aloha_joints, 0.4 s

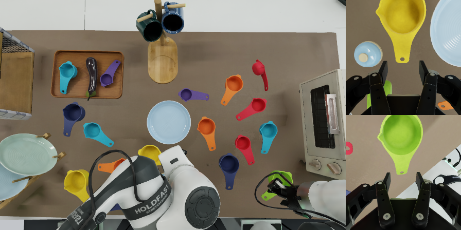R joints 2 -38 1 -164 3 110 50, 239 -383 90, -27 2 -96, -71 -67 19, 54. L joints -40 7 -18 -118 13 119 -131, 352 -3 96, 5 16 -99, 94 -33 -1, 55. Camera 461 -5 753, 11 0 -99, 0 -100 0
[-0.694, 0.125, -0.317, -2.060, 0.220, 2.083, -2.294, 0.63, 0.034, -0.665, 0.024, -2.865, 0.058, 1.923, 0.881, 0.61]

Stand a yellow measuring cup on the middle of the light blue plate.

[-0.680, 0.122, -0.303, -2.137, 0.228, 2.163, -2.275, 0.62, 0.034, -0.651, 0.024, -2.857, 0.058, 1.922, 0.880, 0.61]
